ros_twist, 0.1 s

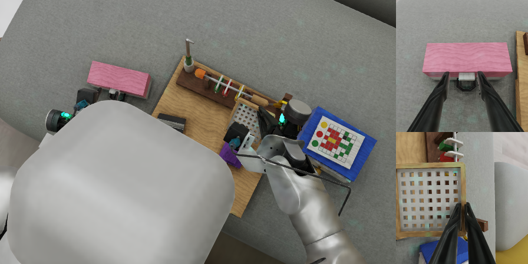R 323 -65 132, 53 53 -66, 77 3 64, 4. L 224 213 65, 84 20 -50, 27 -96 5, 32. Camera 114 -53 1007, 14 8 -99, 49 -87 0

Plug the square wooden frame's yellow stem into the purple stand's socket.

right_twist: {linear: {x: 0.000, y: 0.000, z: 0.000}, angular: {x: 0.00, y: 0.00, z: 0.00}}
right_gripper: {position: 0.000}
left_twist: {linear: {x: 0.000, y: 0.000, z: 0.000}, angular: {x: 0.00, y: 0.00, z: 0.00}}
left_gripper: {position: 0.033}
